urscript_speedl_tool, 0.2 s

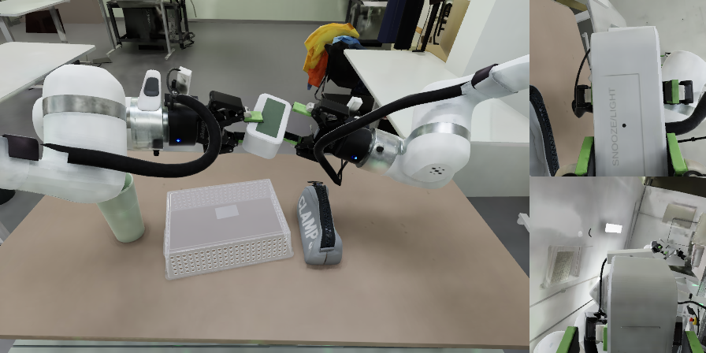R 54 284 538, -95 -27 15, -23 95 22, 71. L -12 282 505, 95 17 28, 23 -95 -21, 47. Camera 566, 1 62 78, 100 -2 0

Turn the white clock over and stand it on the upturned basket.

speedl(in_tool([0.001, 0.001, -0.241, 0.00, -0.02, 0.00]), a=5) # right
rq_move(36) # right
speedl(in_tool([0.004, -0.001, 0.000, 0.00, -0.02, 0.02]), a=5) # left
rq_move(232) # left
